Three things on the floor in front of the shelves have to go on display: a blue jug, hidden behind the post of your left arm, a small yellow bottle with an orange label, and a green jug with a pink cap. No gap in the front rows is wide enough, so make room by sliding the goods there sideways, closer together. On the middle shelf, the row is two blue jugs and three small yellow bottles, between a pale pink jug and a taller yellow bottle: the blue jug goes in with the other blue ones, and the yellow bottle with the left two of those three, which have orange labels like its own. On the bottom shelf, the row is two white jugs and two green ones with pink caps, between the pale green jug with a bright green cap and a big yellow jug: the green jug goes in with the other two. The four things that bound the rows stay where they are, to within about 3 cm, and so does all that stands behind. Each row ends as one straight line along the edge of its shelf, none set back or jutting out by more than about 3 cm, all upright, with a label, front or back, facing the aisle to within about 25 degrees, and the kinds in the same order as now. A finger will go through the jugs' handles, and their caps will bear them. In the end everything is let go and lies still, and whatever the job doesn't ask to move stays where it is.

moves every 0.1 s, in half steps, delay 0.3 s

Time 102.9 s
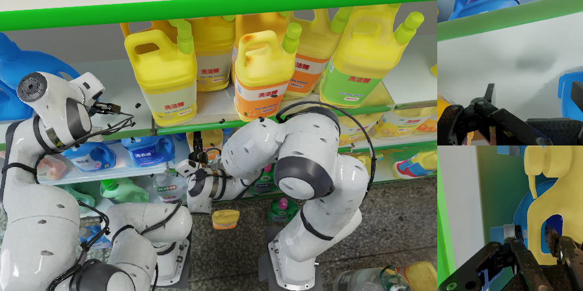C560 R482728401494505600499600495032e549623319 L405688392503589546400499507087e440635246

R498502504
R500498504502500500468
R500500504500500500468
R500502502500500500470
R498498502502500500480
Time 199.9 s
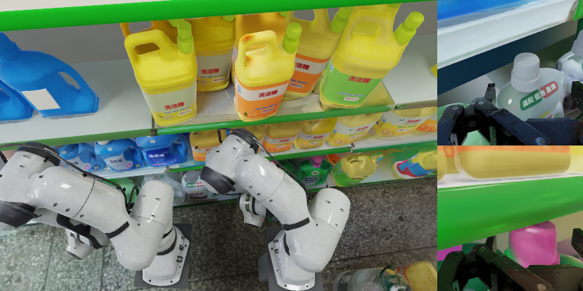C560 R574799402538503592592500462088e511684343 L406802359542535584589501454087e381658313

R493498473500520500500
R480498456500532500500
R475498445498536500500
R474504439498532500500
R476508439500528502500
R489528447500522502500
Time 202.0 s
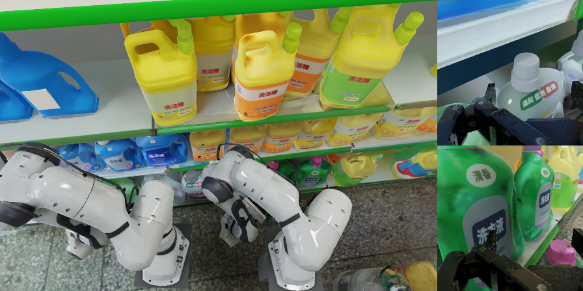C560 R576837366573514567568502426088e511710343 L406802359542535584589501454087e381658313

R506522476500506500500
R510528475498506500500e496526483
R510524483500504500500e496522483
R503516488500504500500
R501512488
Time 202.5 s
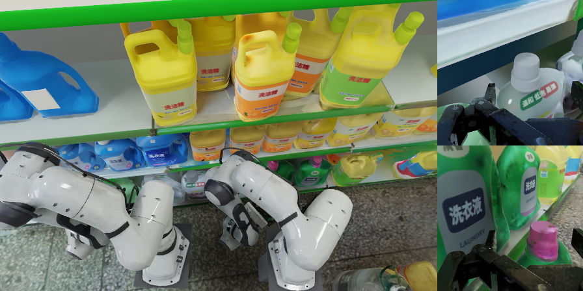C560 R580845360576516563563501423088e513718343 L406802359542535584589501454087e381658313

R503512488
R505510488498502500500
R501510490
R501510490500504500500
R503510492
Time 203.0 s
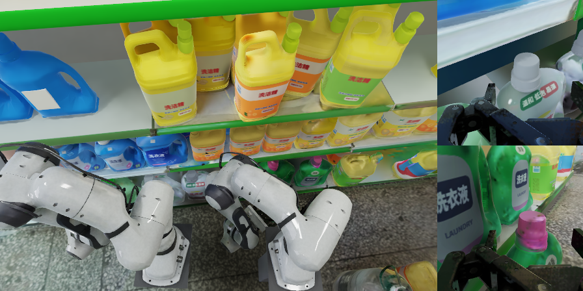C560 R581849357578516561562501421088e513722341 L406802359542535584589501454087e381658313

R502506496e493504487
Re491498489
hold
hold
hold
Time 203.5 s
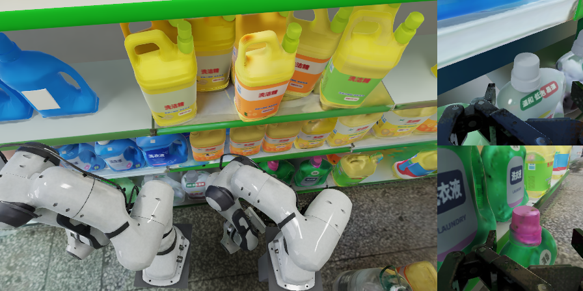C560 R582851355579516559560501420088e514724340 L406802359542535584589501454087e381658313

hold
hold
hold
hold
R515502511
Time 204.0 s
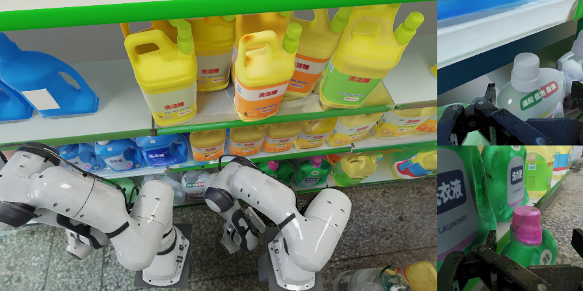C560 R581851355579516559560501420088e513724339 L406802359542535584589501454087e381658313

R530506523500502498500
R543510530
R540512526
R532510521
R517506512
R515506509
R515506509
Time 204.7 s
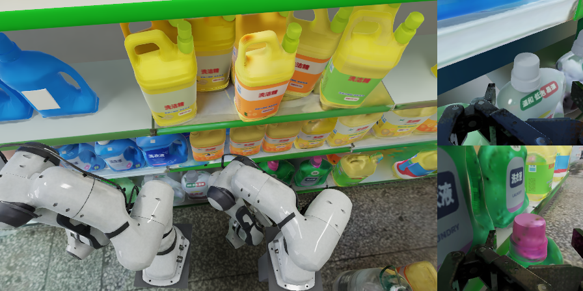C560 R589852361580515558559500419088e515725341 L406802359542535584589501454087e381658313

R519508512
R515508509
R509506507
R510504505
R511506507
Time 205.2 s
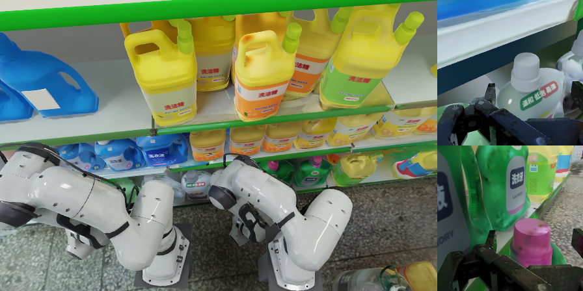C560 R593852364580515559559500419088e517726343 L406802359542535584589501454087e381658313

R510506505
R508506503
R504504500
R504502500500498500460
R504504500500500500460
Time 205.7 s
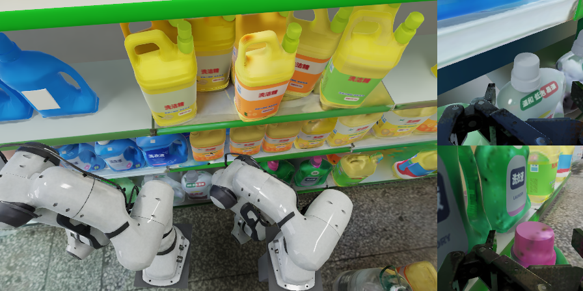C560 R595853365580515559559500419088e518727343 L406802359542535584589501454087e381658313

R502502500500500500460
R502502500500500500460
R502502500500500500460
R502502500500500500460
R502502498500500500460
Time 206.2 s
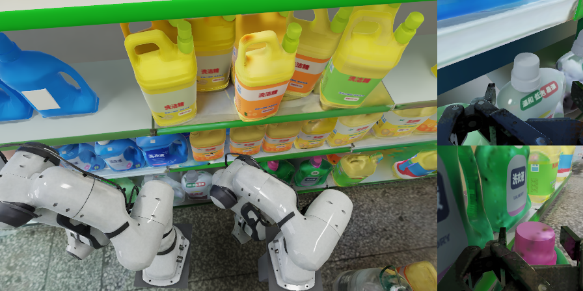C560 R596853366579515559559500420061e518727343 L406802359542535584589501454087e381658313

R502502498500500500460
R502502498500500500460
R502496498500502500460
R502490498
R502486498500510500490
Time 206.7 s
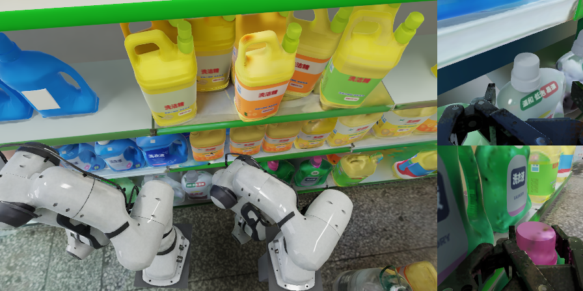C560 R596853366579515559560500420046e518727344 L406802359542535584589501454087e381658313

R502482498500516500490
R502482498500524498490
R502482498502528496490
R502482496500530496490
R500482498500530496490
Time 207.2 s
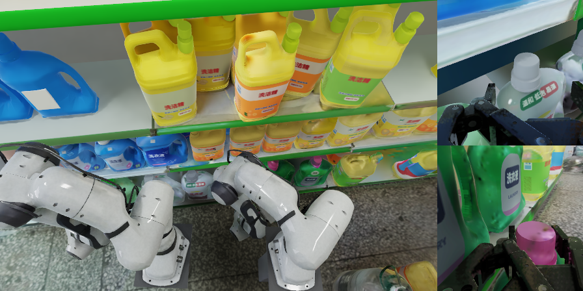C560 R596853365584517552553501415046e520725347 L406802359542535584589501454087e381658313

R498482498500528496490
R498482498501526494490
R498482498501518494490
R498482500500514496490
R498488502500506496490
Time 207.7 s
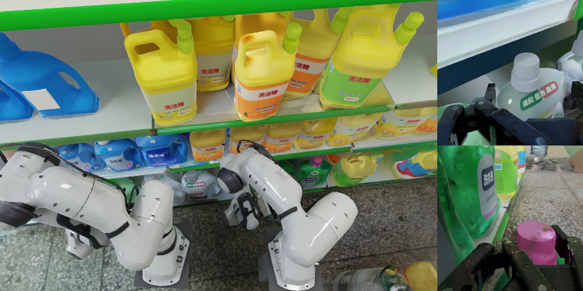C560 R597853364594517528528501404046e526723355 L406802359542535584589501454087e381658313

R496494502
R496496502
R496498500
R496502500
R496502500500500500526
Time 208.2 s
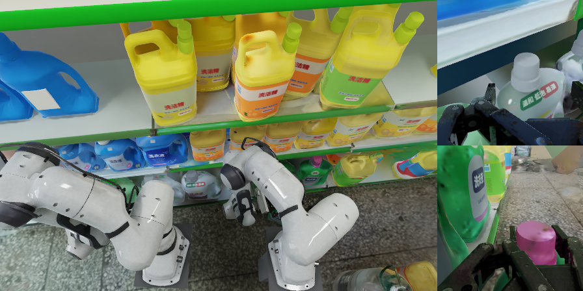C560 R597853364597516520520500402046e529723357 L406802359542535584589501454087e381658313

R496502500500500500526
R496502500500500500526
R496500500500500500520
R496498502500498500511
R496498502
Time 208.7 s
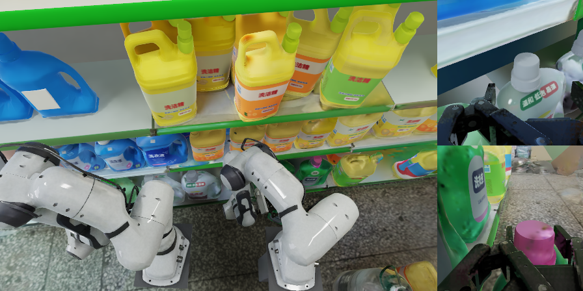C560 R597853364597516520520500402056e529724356 L406802359542535584589501454087e381658313

R496498502
hold
hold
hold
hold
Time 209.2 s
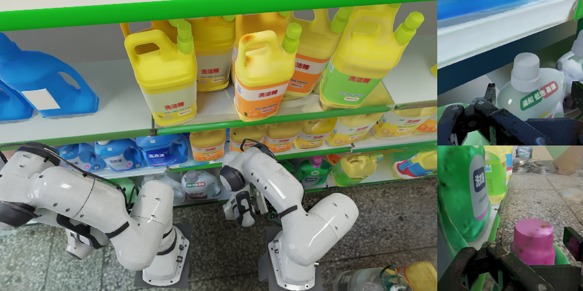C560 R597854364597516520521500402072e529724356 L406802359542535584589501454087e381658313

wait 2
R500500500500490500500
R500500502500480500500
R498500502502470500500
R498502502502466500500
R500502504500464500500
R500502502500466500500
R500502504502470500500
